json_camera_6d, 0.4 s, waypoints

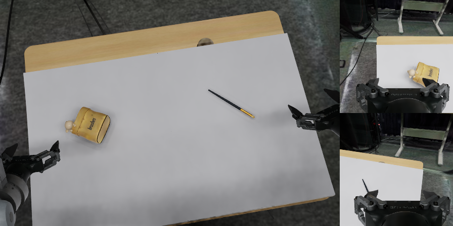R 341 -40 1061, -35 -49 80, 91 -39 15, 102. L -322 71 1032, 4 -45 89, 99 -7 -8, 102. Camera 1137, 0 -33 -94
{"right": {"position": [0.341, -0.040, 1.061], "rotation": [-0.238, -0.774, -0.586, 0.906, -0.395, 0.154], "gripper": 0.102}, "left": {"position": [-0.322, 0.071, 1.032], "rotation": [-0.102, -0.892, -0.441, 0.994, -0.072, -0.084], "gripper": 0.102}}

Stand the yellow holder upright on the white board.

{"right": {"position": [0.341, -0.040, 1.061], "rotation": [-0.238, -0.774, -0.586, 0.906, -0.395, 0.154], "gripper": 0.102}, "left": {"position": [-0.297, 0.040, 1.039], "rotation": [-0.441, -0.889, -0.124, 0.897, -0.434, -0.084], "gripper": 0.102}}
